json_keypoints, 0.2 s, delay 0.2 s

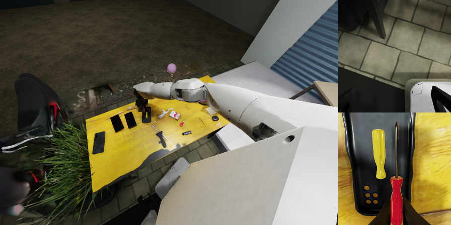R 696 -193 43, -10 9 -99, 63 78 1, 14. L 190 305 -374, 58 1 -82, 0 -100 -1, 89. Base. Head -45 60. Camera 186 0 825, 35 -36 -86, -71 -70 1
{"right": {"points": [708.1, -203.9, 161.9, 685.7, -205.8, 42.9, 706.9, -179.7, 43.2]}, "left": {"points": [120.4, 304.3, -276.5, 189.8, 250.7, -374.9, 189.4, 360.0, -374.0]}, "base": [0.0, 0.0, 0.000], "head": [-0.788, 1.042]}

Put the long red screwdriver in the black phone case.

{"right": {"points": [709.5, -205.4, 152.3, 692.0, -202.0, 33.2, 704.7, -186.6, 33.4]}, "left": {"points": [120.5, 304.2, -276.4, 189.9, 250.7, -374.9, 189.4, 360.0, -374.0]}, "head": [-0.788, 1.040]}
